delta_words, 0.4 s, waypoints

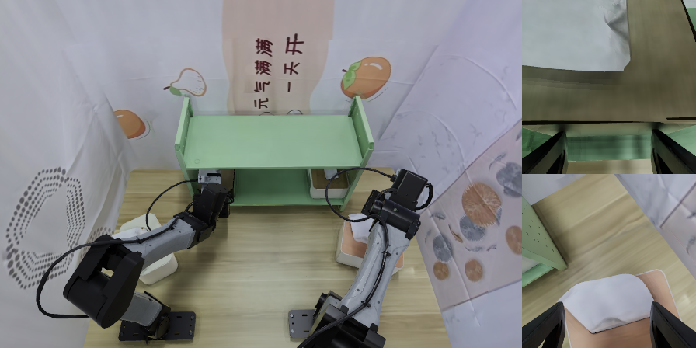R 342 719 384, 32 79 52, 85 0 -53, 63. L -136 843 488, -1 63 78, 100 0 1, 59. Camera 951, 1 82 57, 100 -1 0

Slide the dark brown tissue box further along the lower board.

R open 1 L up 1 tipaway 0 open 1
